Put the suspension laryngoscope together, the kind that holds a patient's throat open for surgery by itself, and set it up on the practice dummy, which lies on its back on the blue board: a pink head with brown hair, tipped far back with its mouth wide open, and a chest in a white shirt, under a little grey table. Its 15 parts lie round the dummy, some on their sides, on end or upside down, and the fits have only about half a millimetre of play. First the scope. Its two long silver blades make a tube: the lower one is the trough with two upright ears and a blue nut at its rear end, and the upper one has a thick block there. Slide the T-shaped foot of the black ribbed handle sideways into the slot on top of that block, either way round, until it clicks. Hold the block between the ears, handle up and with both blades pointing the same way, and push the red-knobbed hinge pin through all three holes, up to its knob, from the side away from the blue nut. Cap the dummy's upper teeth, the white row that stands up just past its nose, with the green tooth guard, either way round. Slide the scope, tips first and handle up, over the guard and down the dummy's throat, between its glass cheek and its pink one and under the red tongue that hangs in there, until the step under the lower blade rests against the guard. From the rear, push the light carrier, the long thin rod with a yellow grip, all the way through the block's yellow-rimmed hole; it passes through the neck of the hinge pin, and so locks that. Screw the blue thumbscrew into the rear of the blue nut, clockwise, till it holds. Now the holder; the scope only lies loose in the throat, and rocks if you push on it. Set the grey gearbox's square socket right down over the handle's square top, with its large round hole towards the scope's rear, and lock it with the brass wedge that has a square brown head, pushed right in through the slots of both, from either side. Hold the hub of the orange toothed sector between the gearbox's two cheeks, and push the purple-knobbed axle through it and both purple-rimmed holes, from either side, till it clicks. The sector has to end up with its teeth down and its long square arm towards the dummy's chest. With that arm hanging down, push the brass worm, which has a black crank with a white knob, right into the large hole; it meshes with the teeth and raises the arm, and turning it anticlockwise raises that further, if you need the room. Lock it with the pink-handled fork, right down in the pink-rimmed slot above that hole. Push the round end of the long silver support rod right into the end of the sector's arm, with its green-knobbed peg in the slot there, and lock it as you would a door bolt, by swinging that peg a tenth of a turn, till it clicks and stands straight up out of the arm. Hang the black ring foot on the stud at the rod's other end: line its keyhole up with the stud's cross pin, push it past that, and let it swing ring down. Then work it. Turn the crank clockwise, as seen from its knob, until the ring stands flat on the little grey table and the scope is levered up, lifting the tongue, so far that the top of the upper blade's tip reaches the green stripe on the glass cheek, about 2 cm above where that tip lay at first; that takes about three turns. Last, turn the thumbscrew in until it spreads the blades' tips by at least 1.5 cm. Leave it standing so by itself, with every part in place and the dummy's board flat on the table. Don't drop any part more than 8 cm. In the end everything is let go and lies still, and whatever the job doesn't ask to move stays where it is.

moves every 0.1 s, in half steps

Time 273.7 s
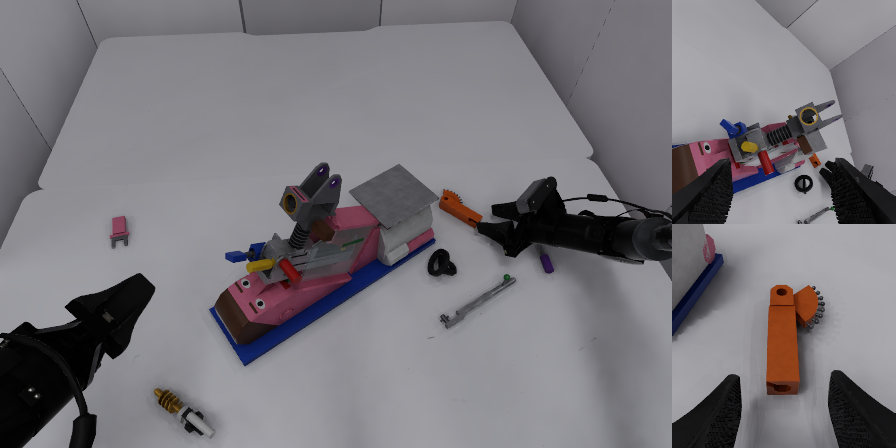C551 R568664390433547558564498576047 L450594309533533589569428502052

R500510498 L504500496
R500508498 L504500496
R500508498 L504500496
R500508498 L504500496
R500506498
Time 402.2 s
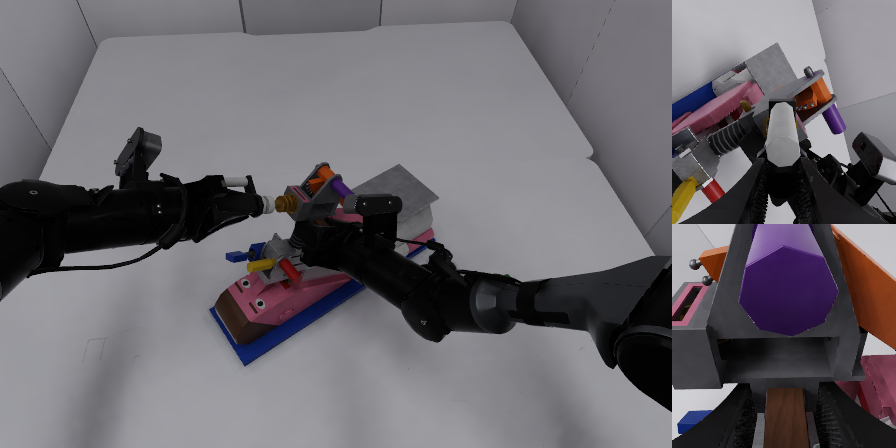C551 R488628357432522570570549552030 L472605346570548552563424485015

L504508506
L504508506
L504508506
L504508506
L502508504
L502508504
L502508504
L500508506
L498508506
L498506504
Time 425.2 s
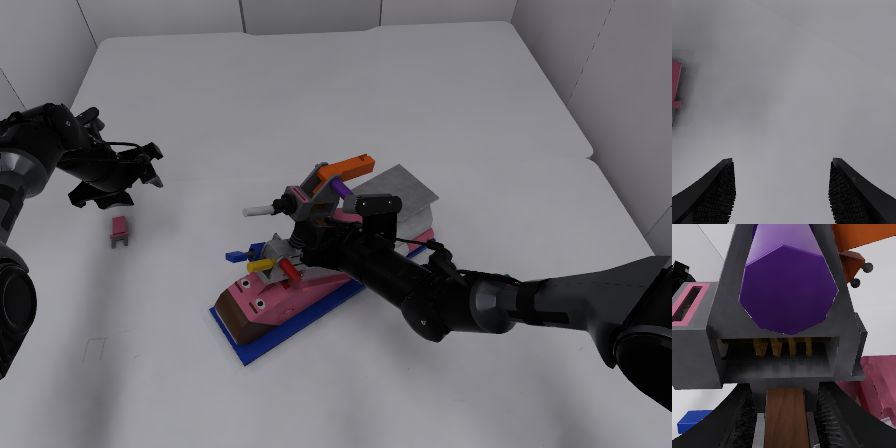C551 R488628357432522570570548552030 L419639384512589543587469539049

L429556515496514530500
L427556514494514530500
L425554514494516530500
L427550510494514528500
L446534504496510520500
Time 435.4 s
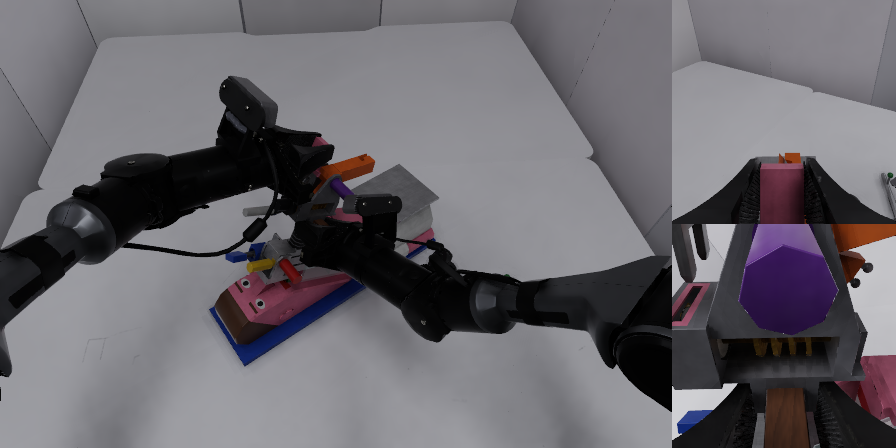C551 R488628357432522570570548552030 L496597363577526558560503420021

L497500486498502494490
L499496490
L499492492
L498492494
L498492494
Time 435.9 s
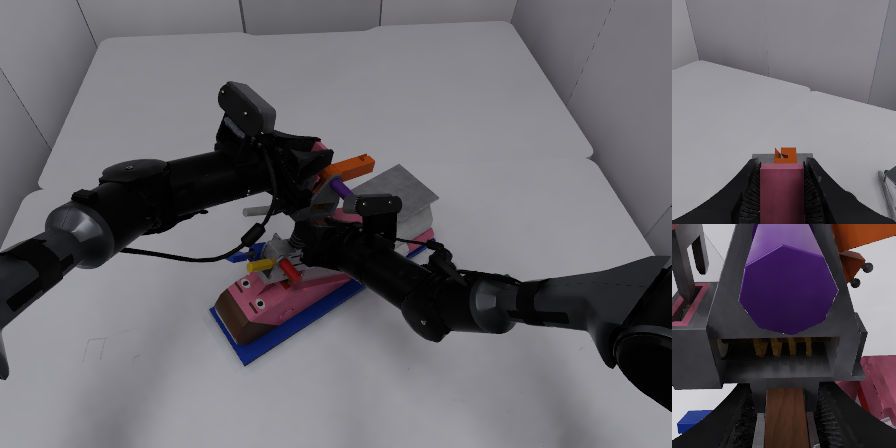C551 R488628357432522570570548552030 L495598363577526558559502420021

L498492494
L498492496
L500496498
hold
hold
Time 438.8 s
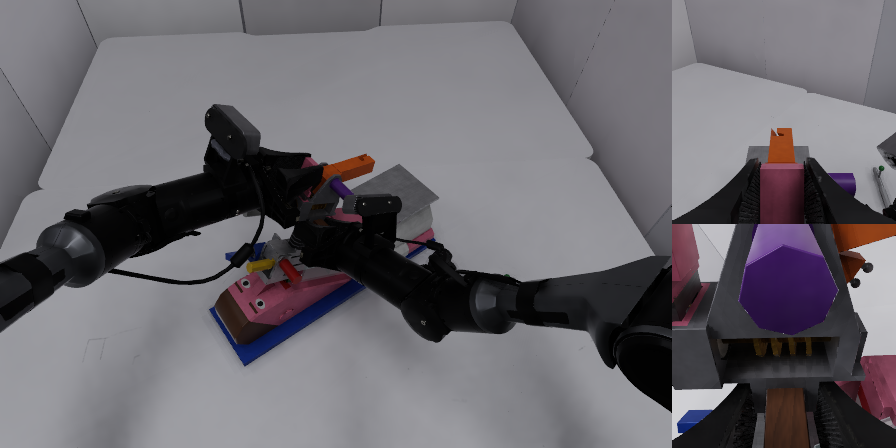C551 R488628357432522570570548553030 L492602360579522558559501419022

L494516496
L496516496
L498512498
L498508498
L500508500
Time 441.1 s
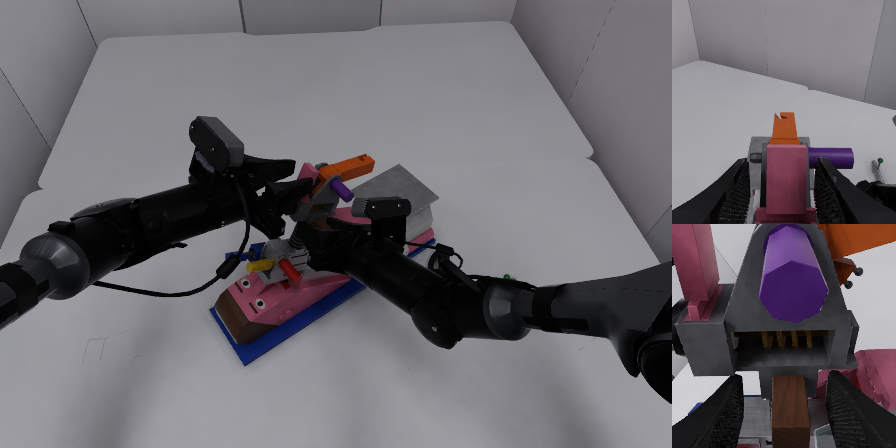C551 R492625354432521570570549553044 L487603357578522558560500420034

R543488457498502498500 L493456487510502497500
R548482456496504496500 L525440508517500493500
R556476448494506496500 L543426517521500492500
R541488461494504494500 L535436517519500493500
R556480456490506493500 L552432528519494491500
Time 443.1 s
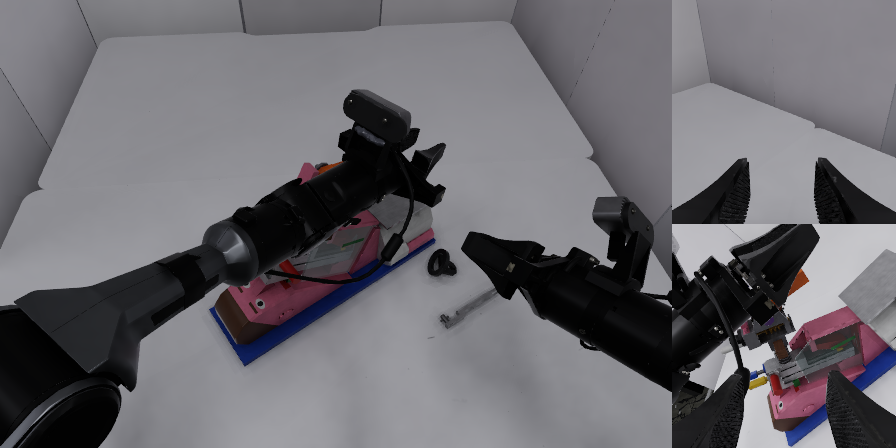C551 R537595322442530576567571523044 L529597364569519570571501430034

R547486439483498515500 L546560479483498517500
R530496454487496509500 L535544483487500513500
R533508464494500502500 L532546480487500515500
R546514471500506494500 L530552476485500517500
R560518473501512492500 L534562471483502519500
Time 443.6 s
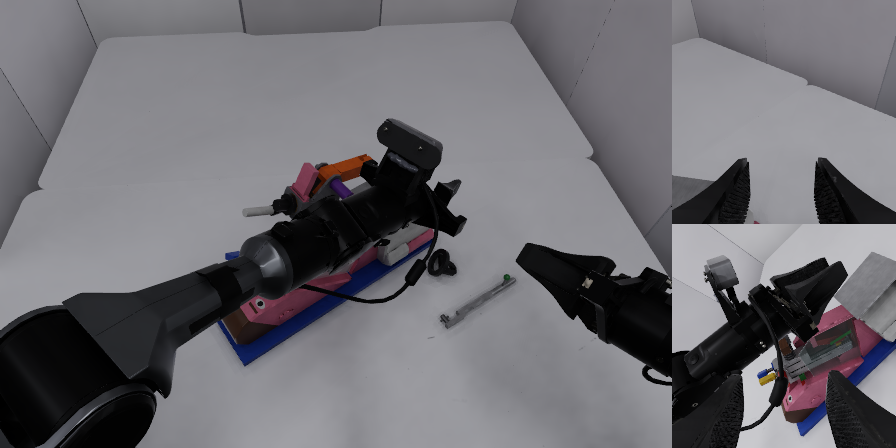C551 R547590315444527578563575519044 L536610360566535567571501430034

R542516477501508492500 L528546476487502515500
R515518485496500494500 L524548474487504517500
R499520492494496496500 L522554470486504519500
R494520494494496498500 L525562464482506523500
R494518496494496498500 L520544471487506515500
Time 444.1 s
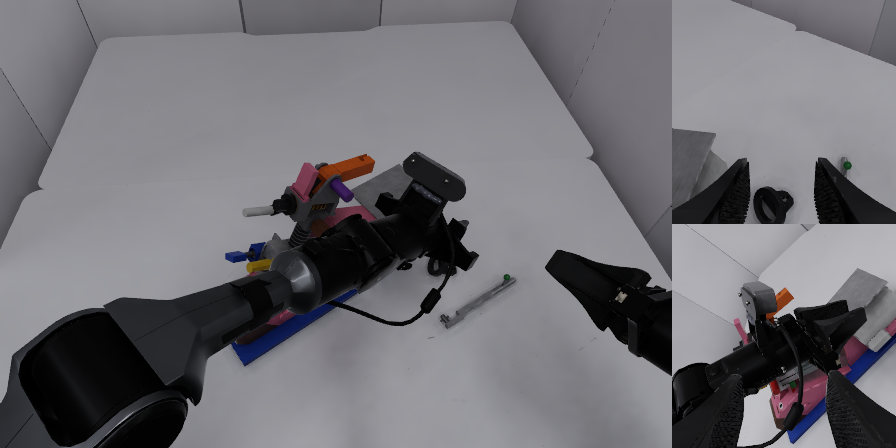C551 R551590312447526581565574519044 L540624354561551560569502428034

R494518496494496498500 L514546469487508517500
R496514498494498498500 L513552465486508519500
R498512498 L515560461484508523500
R498508500 L514566455482510525500
R498506500 L508570452482512527500
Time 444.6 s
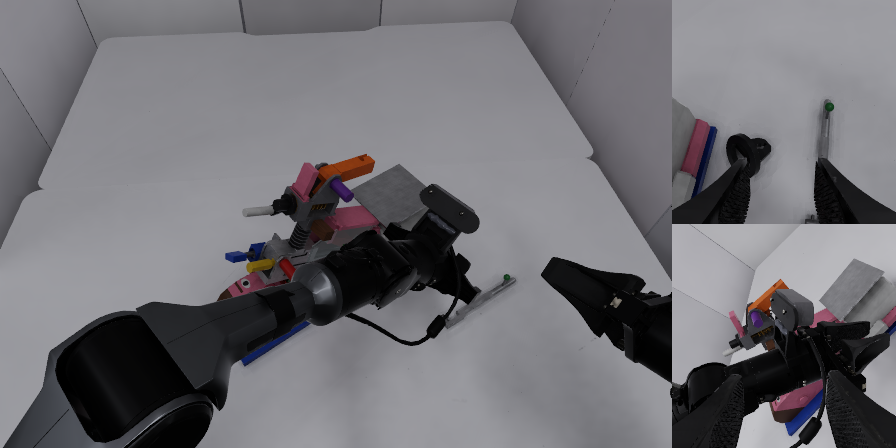C551 R551592312446529579565574517044 L541637347555567550565503424034

L505560456482512523500
R502498504 L501562458482514525500
R504498504 L497558462482514525500
R502498504 L497554464484514523500
L500532474491510515500
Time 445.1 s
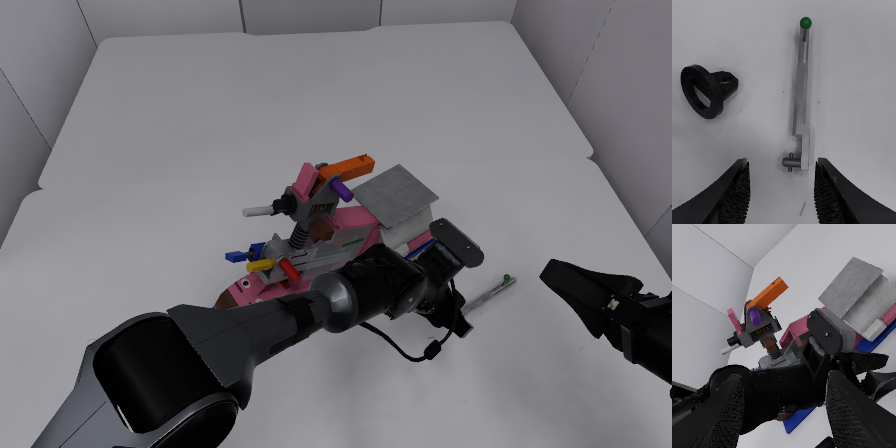C551 R551592312446529579565574517045 L539651339546581537558503419034

L505526484493508510500
L509522493495508508500
L508522497496508506500
L504522496496506506500
L504518500498504506500
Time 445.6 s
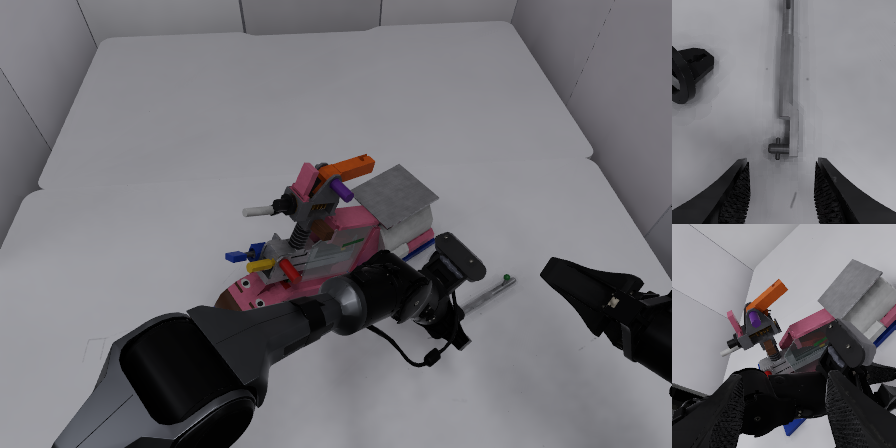C551 R551592312447529580565574517045 L540658338544584531555503416034

L502514502
L502510502498504504500
L502510502498504504500
L502510502498504504500
L502506502
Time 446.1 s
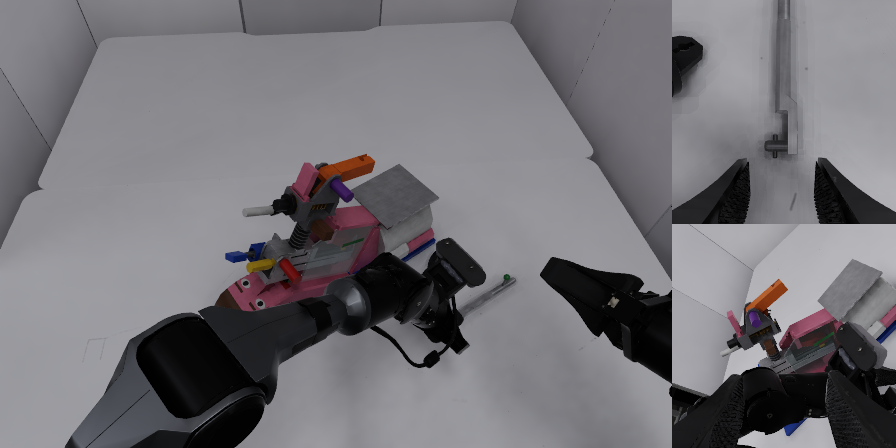C551 R551592312447529580565574517045 L540661338542586529553502415034

hold
L500494502
L500492502
L500492504
L502492502
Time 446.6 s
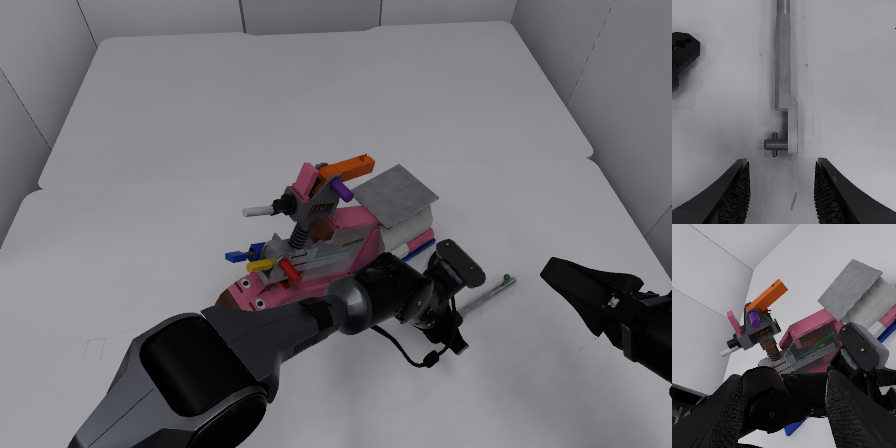C551 R551592312447529580565574517045 L540662338542586528553502415034

L502494502
hold
hold
hold
L508512505
L513522509
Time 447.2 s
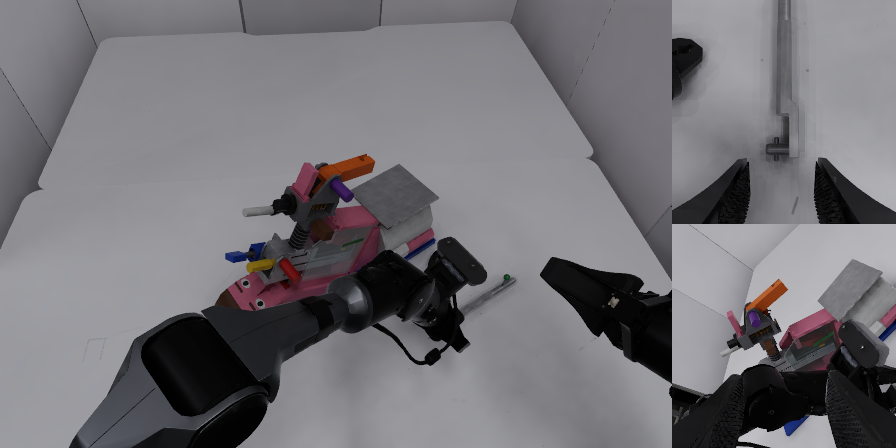C551 R551592312447529580565574517045 L541662338542586529553502415034

L515530509
L510526505
L508522505
L510518505
L510516505
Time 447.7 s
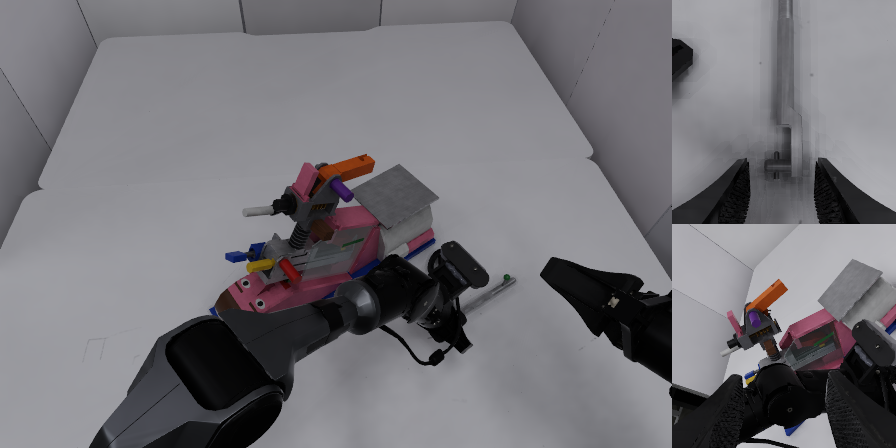C551 R551592312447529580565574517045 L543666340542586528552502415034

L508518505
L508520505
L510520505
L508516503
L504510500
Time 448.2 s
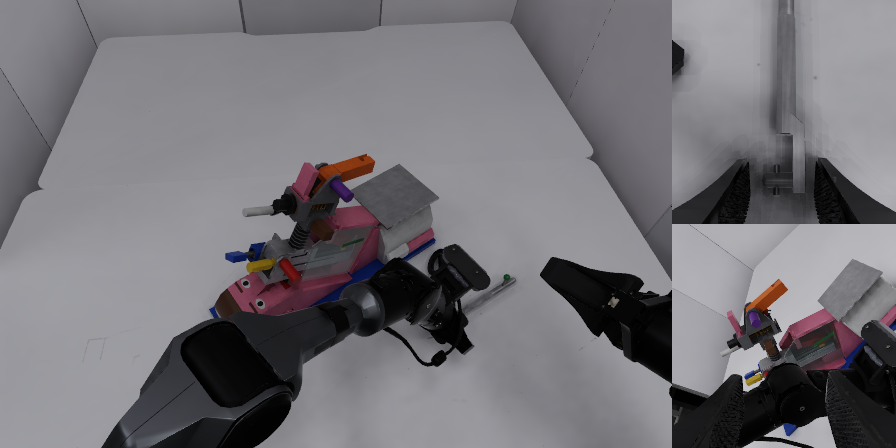C551 R551592312447529580565574517045 L544669341542586528552502415034

L502504500
L502502500502500500466
L502502498502500500466
L502502498502500500479
L502502498500500500479
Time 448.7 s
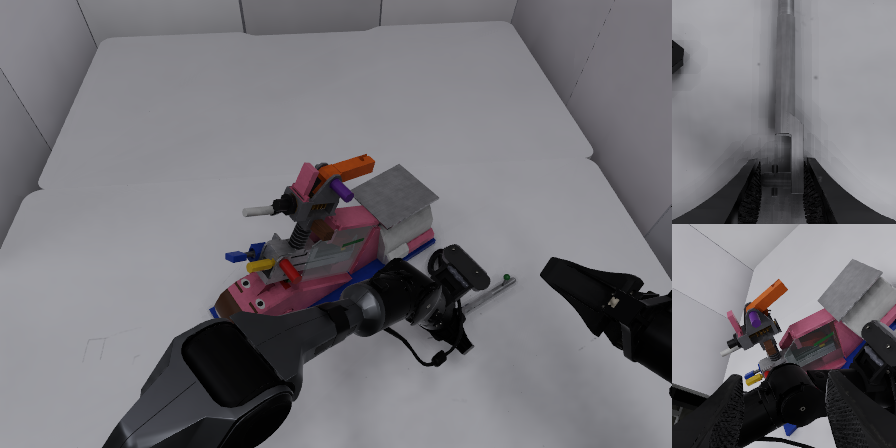C551 R551592312447529580565574517045 L544669341542586528553502415022

L502502498500500500479
hold
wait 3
L500476498
L496452496
L485434485
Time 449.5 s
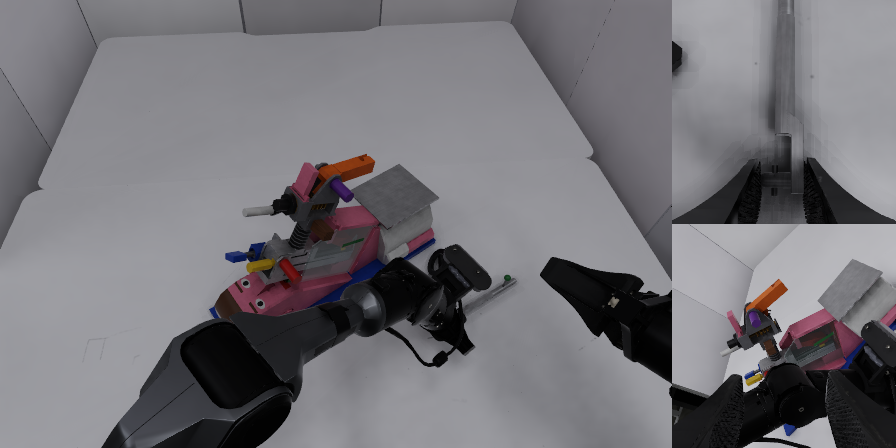C551 R551592312447529580565574517045 L544667340541587528553502415022

L474422476
L477440480
L487466489
L494486496
L494492498
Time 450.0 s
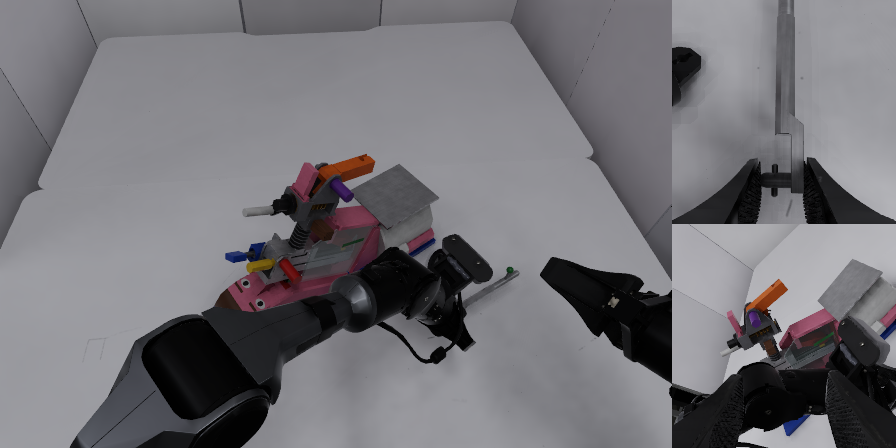C551 R551592312447529580565574517045 L542659338542586528553502415022

L496492498
L496492500
L496492500
L498492500
L498496500
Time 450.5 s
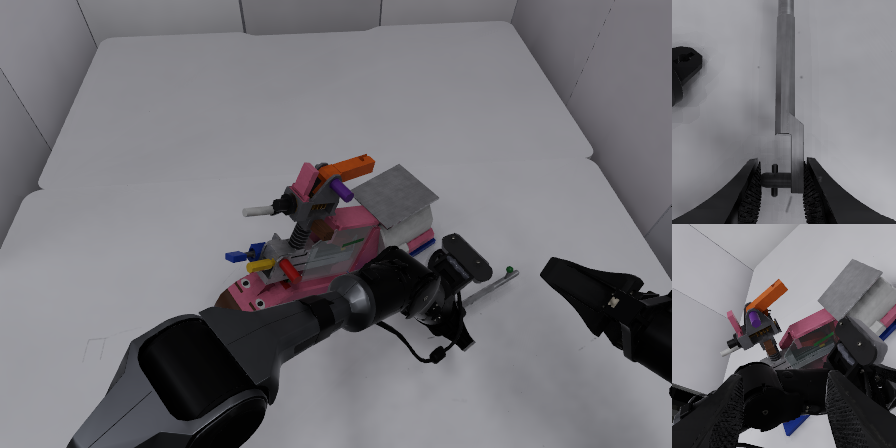C551 R551592312447529580565574517045 L541658337542586528553502415022

hold
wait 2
L496470504510506501490
L490440505520512502490
L492436505520512502490
L484434505526518506490
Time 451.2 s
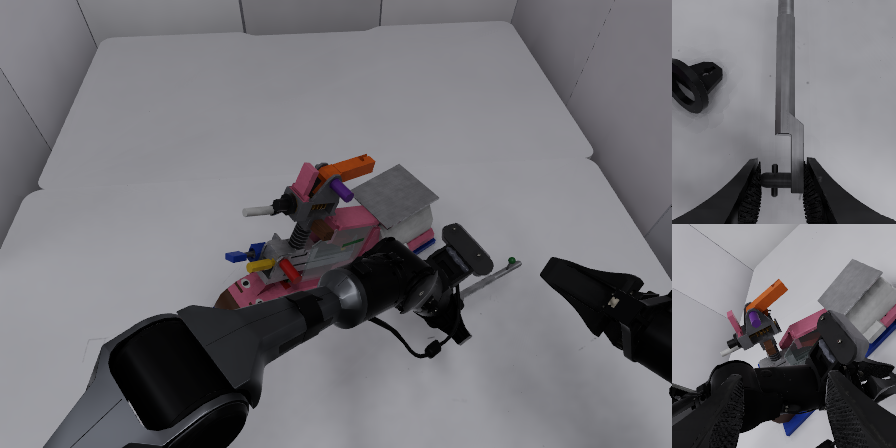C551 R551592312447529580565574517045 L539650338542585533549509413022

L472438502529524510490
R494498502493500508500 L462440499533528515490
R488498503487500515500 L460436499537530517490
R478502504476498522500 L460436499537530517490
R470506502468498526500 L460436497537530517490
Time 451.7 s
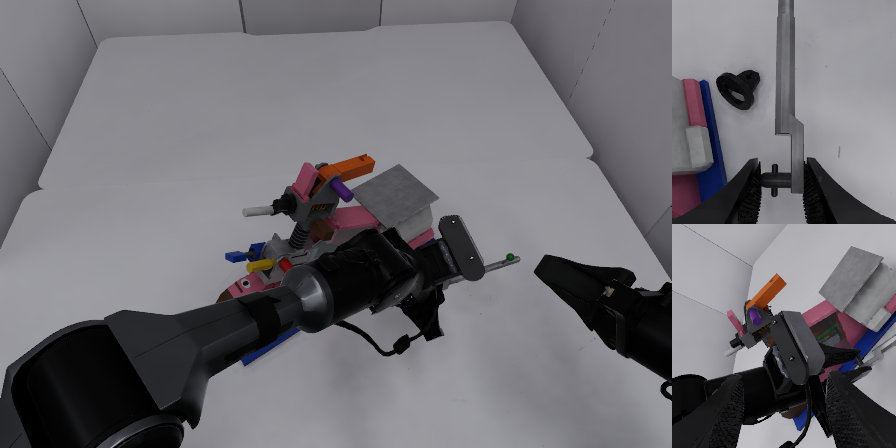C551 R549593313445531577560580510045 L530638337540581543530532410022

R466510499464496527500 L460438495535530517490
R466512499462498529500 L458440493535528517490
R466514499462498525500 L459442491535528517490
R466512499462498527500 L459444489535528519490
R466510497460498527500 L459446485535530519490
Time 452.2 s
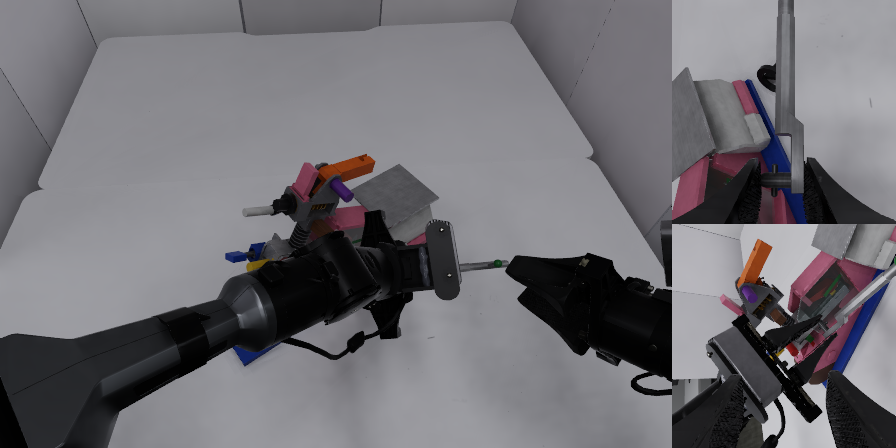C551 R543597313438541567544589487045 L519626335538576553508555417022

R464510495460498525500 L459448483535530519490
R466510495460500525500 L459452483535530519490
R466510495460502525500 L459454481535530521490
R464510493460502525500 L460456479535528521490
R465508491458500525500 L460460477533528521490
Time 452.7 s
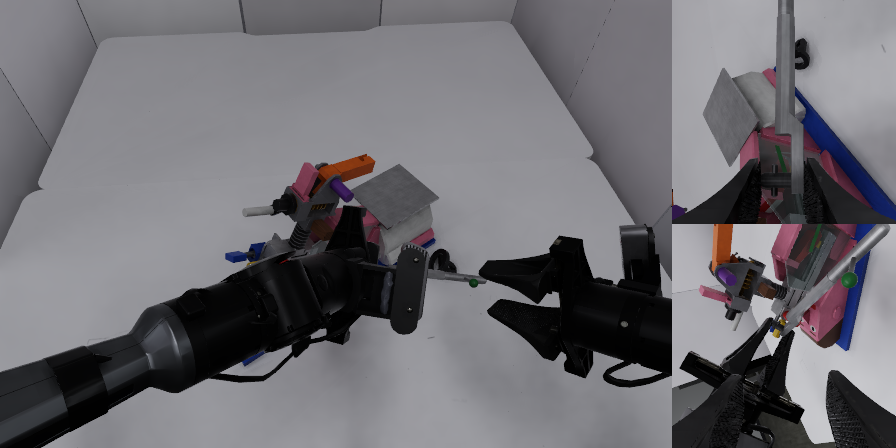C551 R537601313432548556528587460045 L509616330539568562484571432022

R465508491458500523500 L462462475533528521490
R465506491458500523500 L462464475532530523490
R467506491458502521500 L462468473532528523490
R467506489458502521500 L462470471532528523490
R467504487456504521500 L462474471532528525490
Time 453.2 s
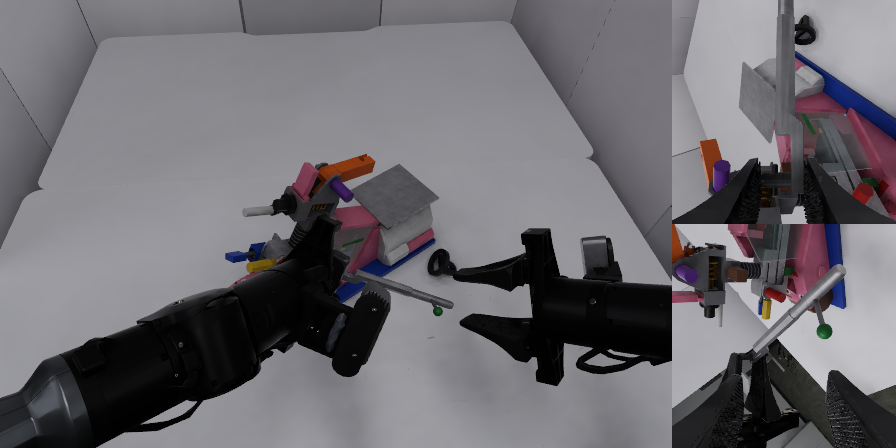C551 R530605313427553543515574434045 L498609325540560569461579453022

R467504487456504521500 L464476469532528525490
R465502487456504521500 L464480467532528525490
R465502487456502519500 L464482467532528525490
R467502487454502519500 L467486465532526525490
R467500487454502519500 L467488465532526527490
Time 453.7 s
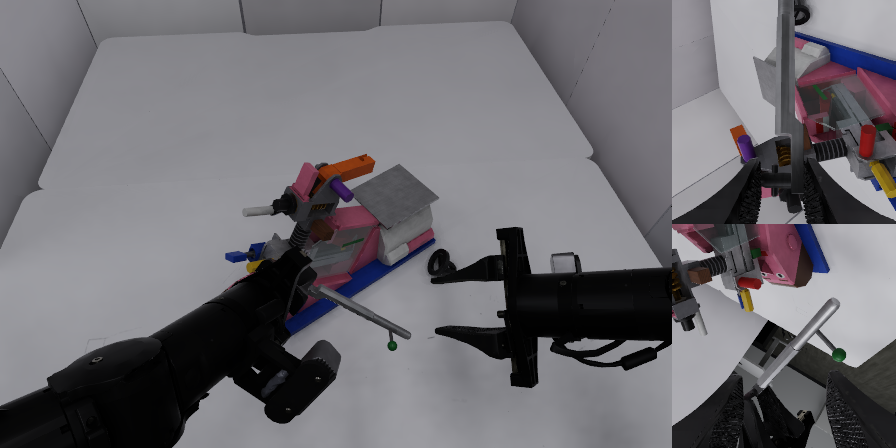C551 R525607312423556530504552414045 L489604318543551574442579480022

R467500485454504519500 L467492465530526526490
R467500485455504517500 L469496463530526526490
R467498485455504517500 L482498477521518518490
R467498485455502517500 L495500490511510511490
R467498485455502517500 L504500498504506504490
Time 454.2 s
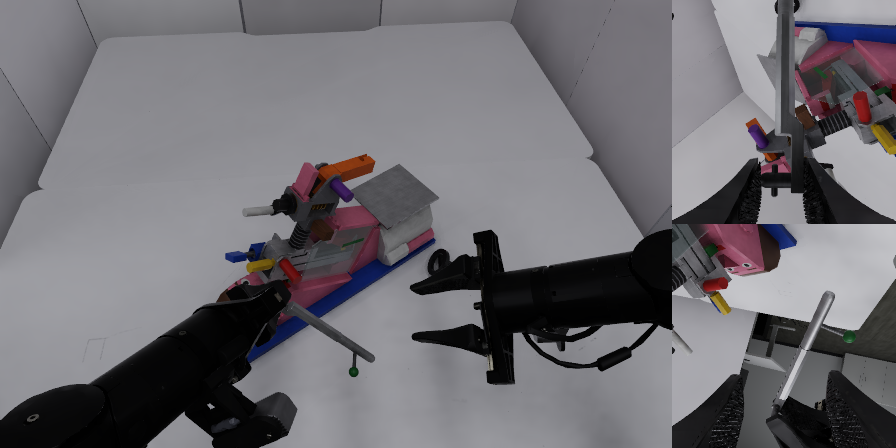C551 R519609311419555517495523403045 L483603313546546576431572498022

R467498485455502515500 L506502498
R465498485453504514500 L506502498
R463496485453504514500 L504502500
R461500487463502511500 L504502500
R461500489477500508500
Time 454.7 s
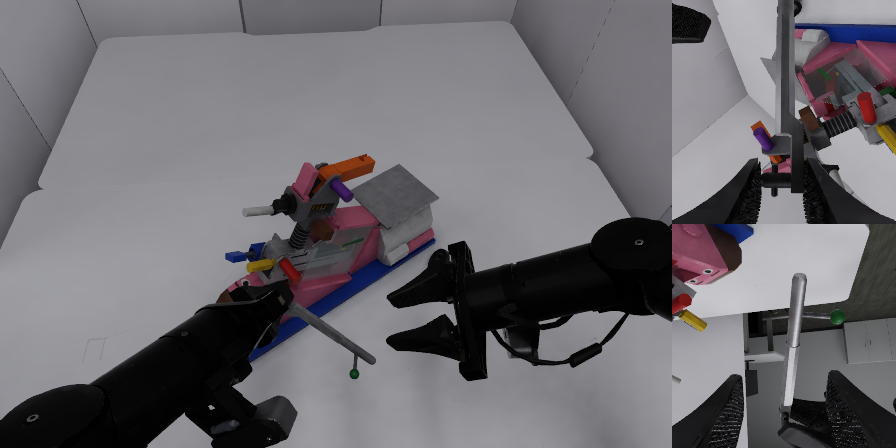C551 R513612309416553506490495401045 L484603312547545576430571501022

R465502491485498507500
R470500498492500505500
R476498502494500506500
R480496502
R480496502496500504500
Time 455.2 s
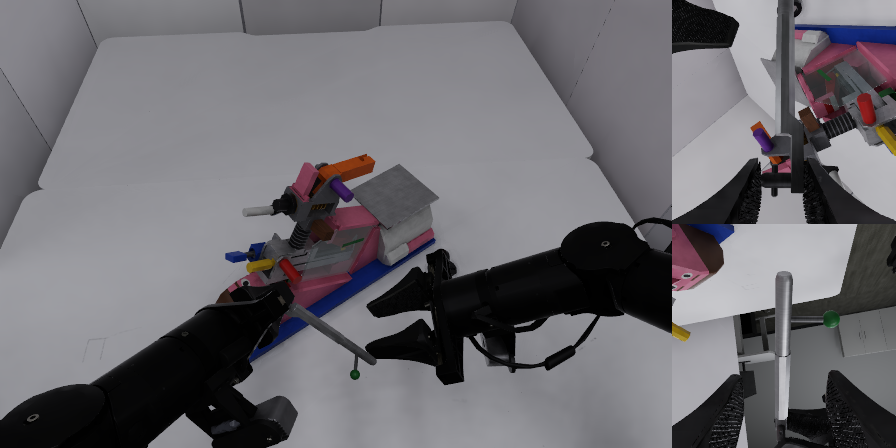C551 R508614308415552501491487401045 L484603312547546575430571501022

R480498500
R482496501496502504500
R488494501
R492492501
R494492502
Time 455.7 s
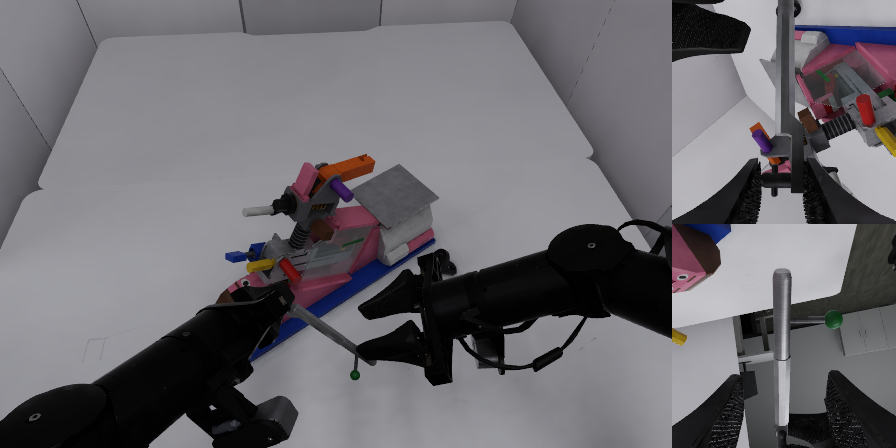C551 R505615308414552501491486401045 L484603312547546575430571500022

R496490502
R496490500
R496490500
R496492500
R498494500
R498496498
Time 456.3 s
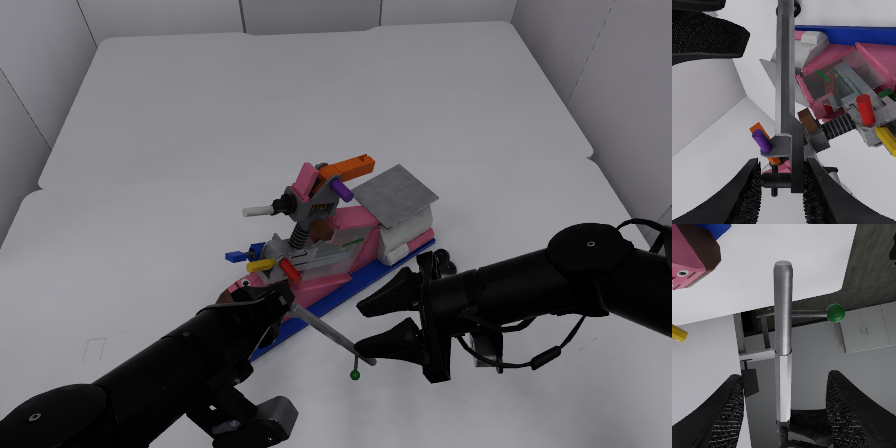C551 R505614309414551501490486402045 L484603312547546575430571500022

hold
hold
R488504499
R476512500502502502500
R480512502
R481514507
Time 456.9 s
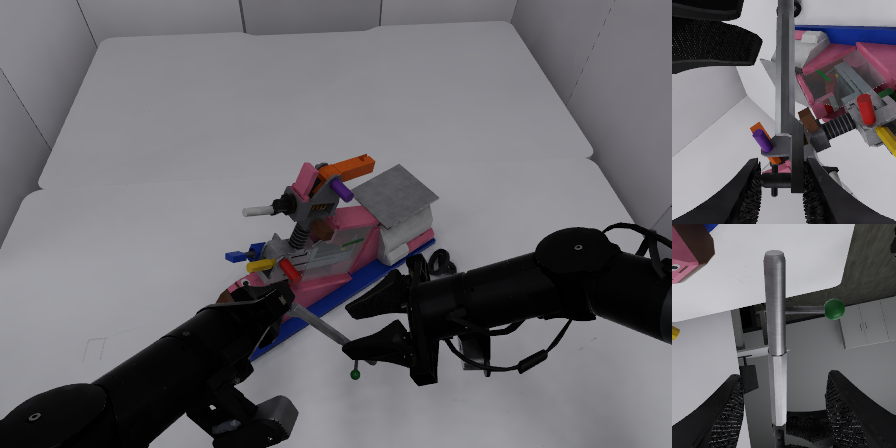C551 R502614308413549501490485402045 L484603312547546575430571500022

R483518507
R482520505
R488516505
R490512505
R490510505
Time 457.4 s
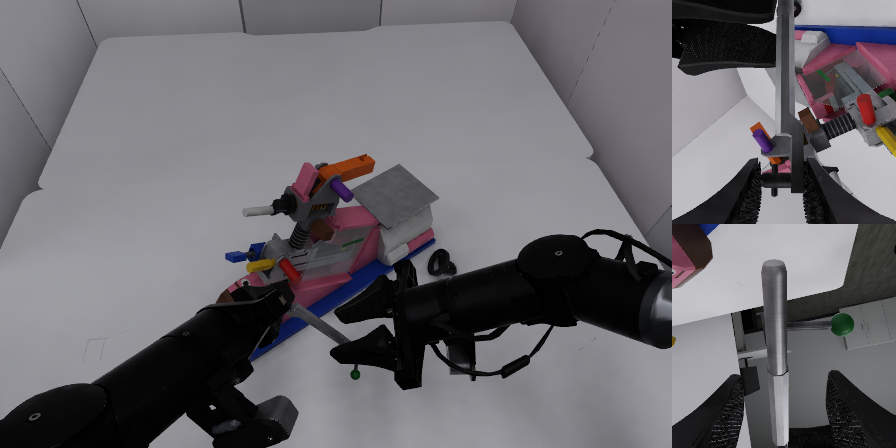C551 R499617308413550501490484402045 L484603312547546575430571500022

R486512505
R485512507
R489510507
R494508506
R498506504
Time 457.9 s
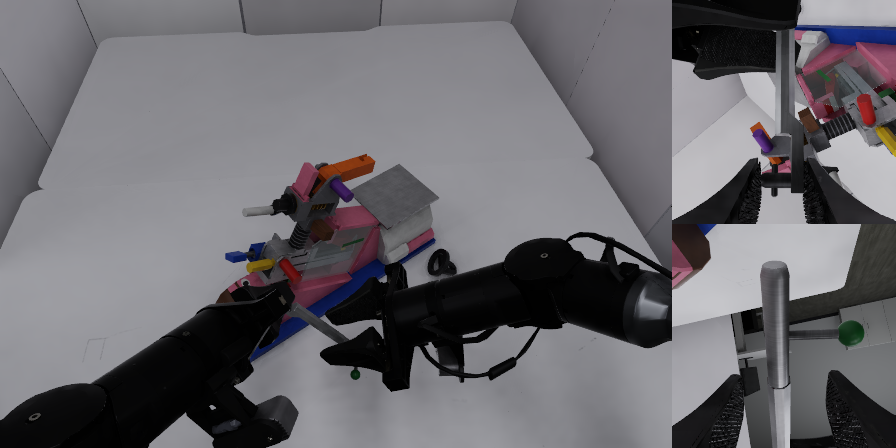C551 R496618308413550501489484402045 L484603312547546575430571500022

R500504504
R502504504
R502506504
R502504504
R502504504
R500504502
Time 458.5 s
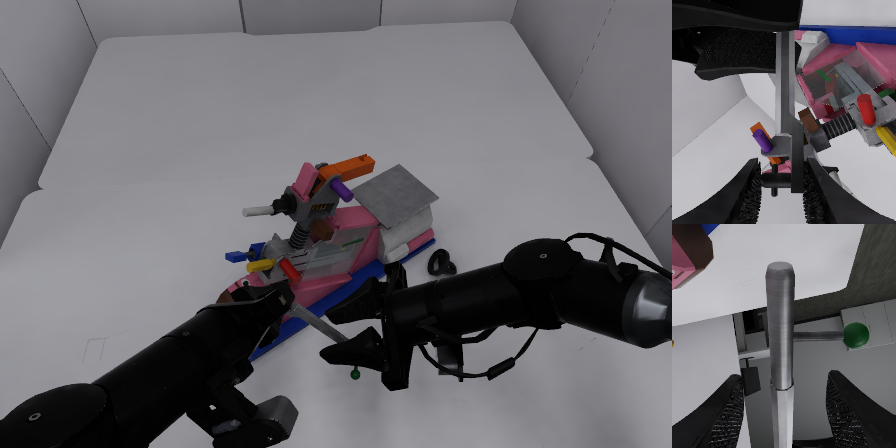C551 R496619309413550502489486402045 L484603312547546575430571500022

hold
R500502500500500500460
R500500500500500500460
R500500500500500500471
R500500500500500500490
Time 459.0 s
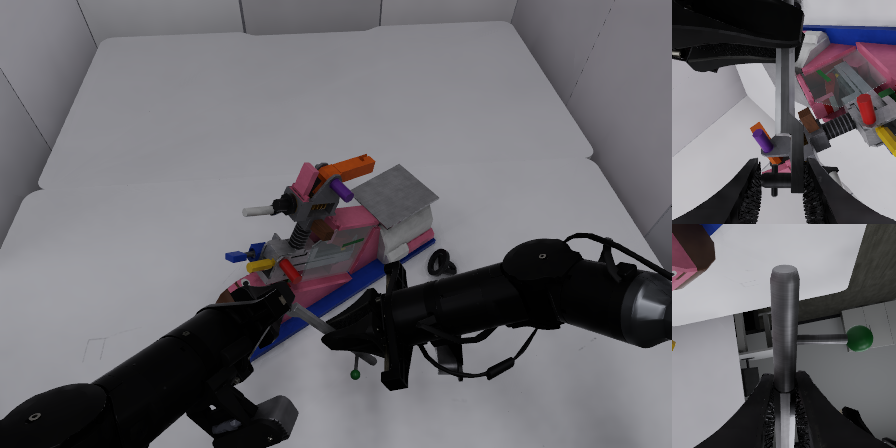C551 R496619309414550503489486402011 L484603312547546575430571500022

R500500500500500500491
R500500500500500500491
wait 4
L500500500500500500514
L500500500500500500514
L500500500500500500511
hold
hold
hold
L484488477
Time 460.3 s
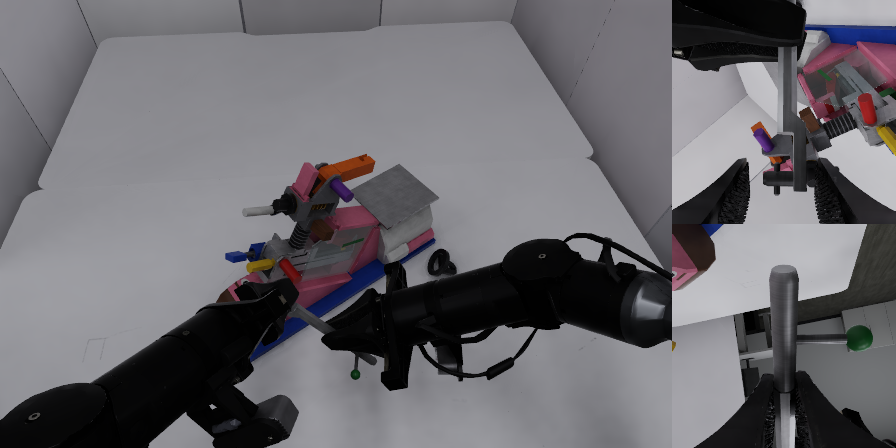C551 R496619309414550503489486402011 L484603312547545575430572501034

L469476454
L469478457
L478488504504498502508
L490492547510498501508
L496490558512500499500
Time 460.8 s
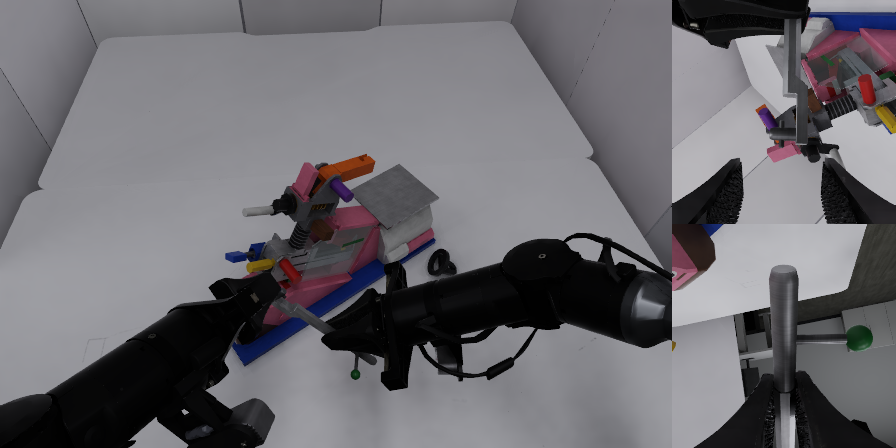C551 R496619309414550503489486402011 L480598312547542578432573501041

L499494566512504497500
L496504576510506499500
L494504572510506499500
R502492506510496499491 L487512567506508498500
R503486512520494500491 L475518566504510498500
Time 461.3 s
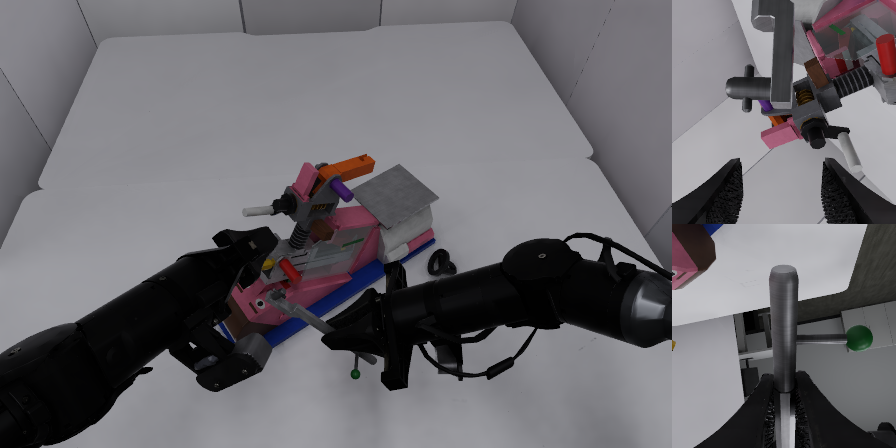C551 R496619309414550503489486402011 L478599326548538579433574505041

R503482514526492500491 L473520558502510498500
R505484518530490498491 L464526547498512496500
R506486523532488496491 L457530543494510494500
R506488523533490494491 L455530539493510491500
R508490527535488495491 L470536546493510491500
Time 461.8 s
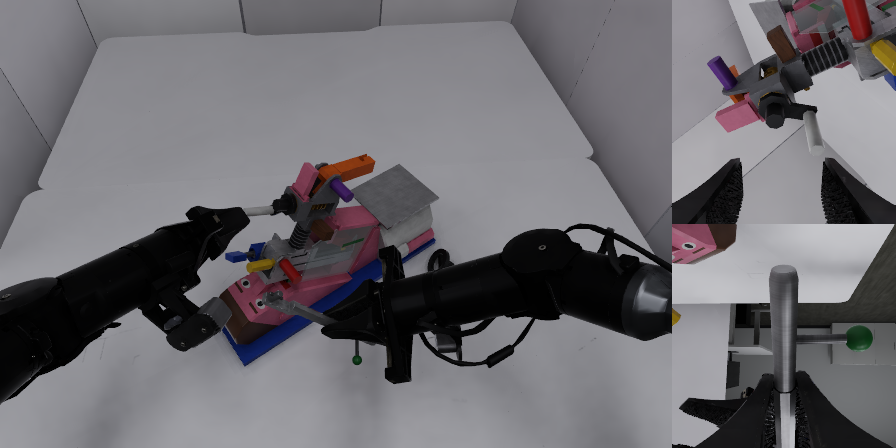C551 R496617312414551505498506400011 L468606339554537576436577508041

R510492529537488493491 L484542557493510491500
R508492525533490494491 L494536550494508494500
R510494527535488493491 L498518528
R510494531539486491491 L501504510
R511492537545484489491
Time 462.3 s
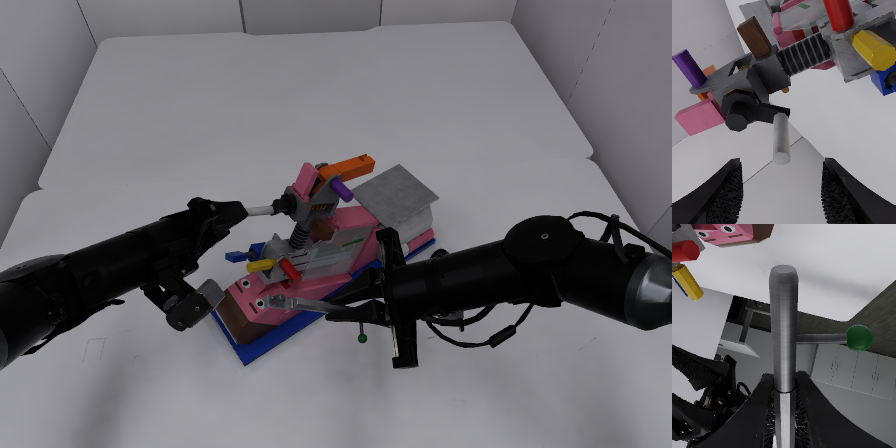C551 R497615316415552509509530405011 L467612346558538572439579508041

R511494539545484489491
R513496539545484487491
R513496539545484487491
R513496539547484488491
R515496539547482488490
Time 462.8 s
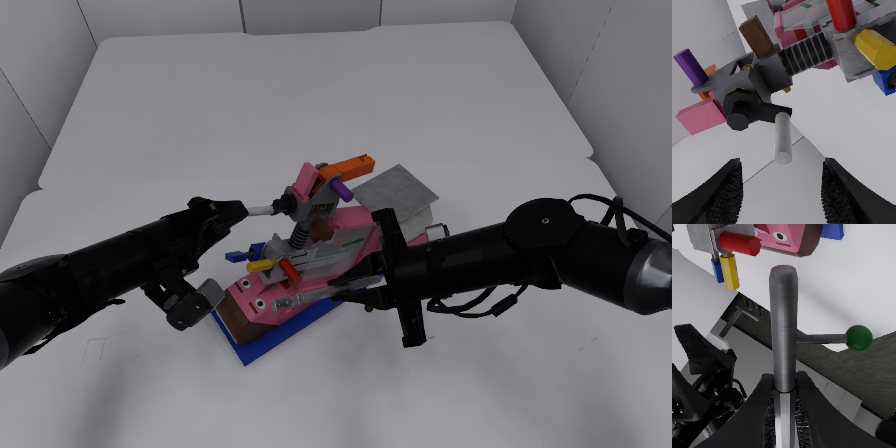C551 R498614322417554513523555420011 L467611346558538572439579508041

R515494539547482486491
R515494541545484485491
R515494541545484483491
R515494543545484483490
R517494543545482483491
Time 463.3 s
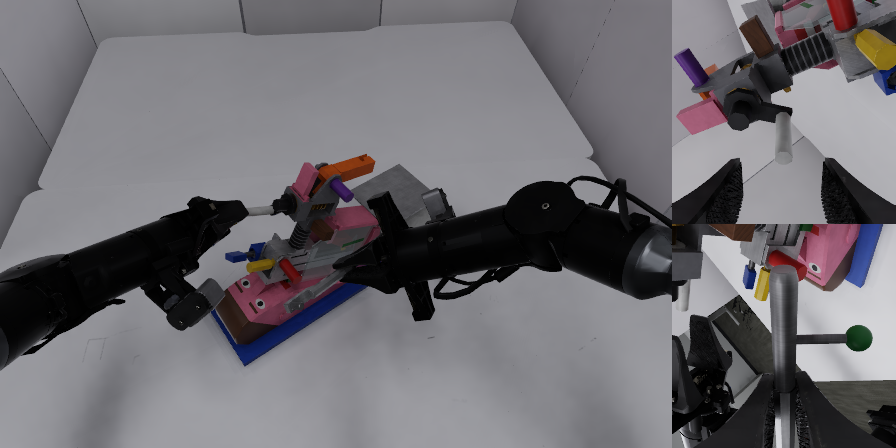C551 R500613328420557519539573444011 L467611346558538572439579508041

R517494543545482483490
R517494541545482483490
R517492541546484481490
R519492544546484481490
R519492546546484481491
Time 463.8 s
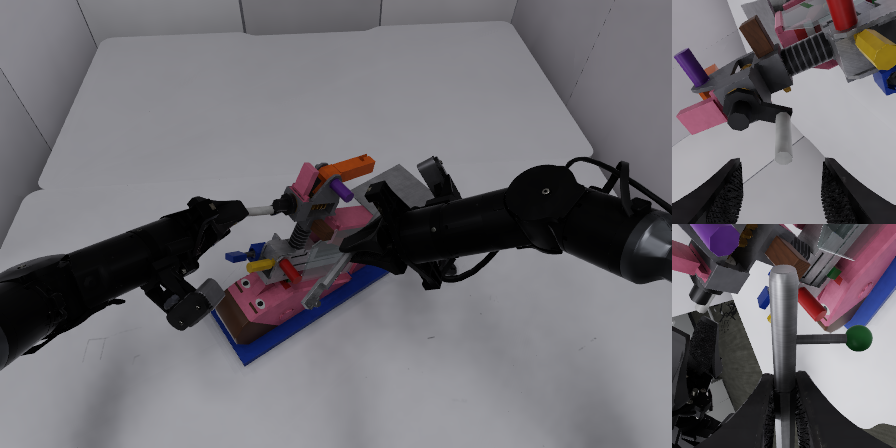C551 R502612334423558525552581473011 L467611346558538572439579508041

R521492546546482481490
R521492544546482479491
R521492544546484479491
R521492546546484477491
R521492546544484477490
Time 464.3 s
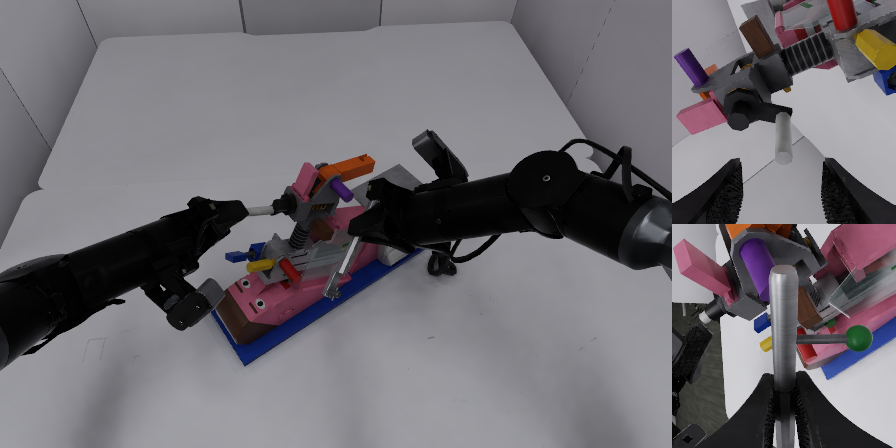C551 R505611341426560531564577504011 L467611346558538572439579508041

R523490546544484477491
R523492546544484477490
R523492546544482475491
R523492546544482475490
R525492546544484475490
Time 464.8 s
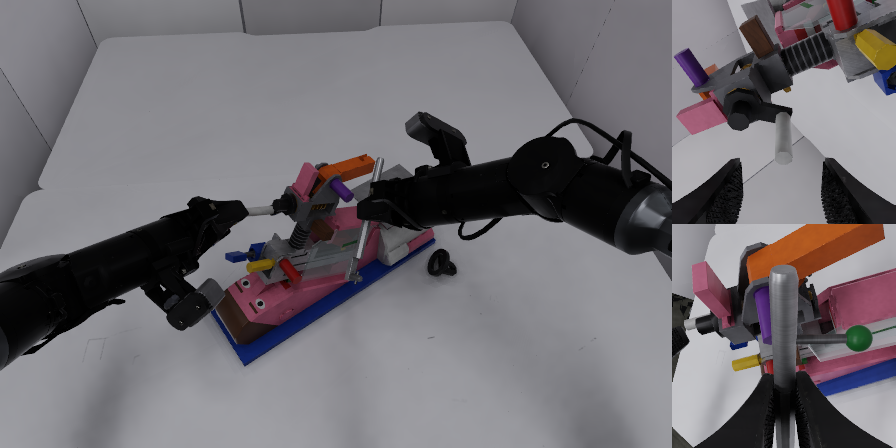C551 R507610348429561536571564531011 L467611346558538572439579508041

R525492546542484475491
R524492548542484473490
R524492548542484473490
R526492548542484473490
R526492548542484471490
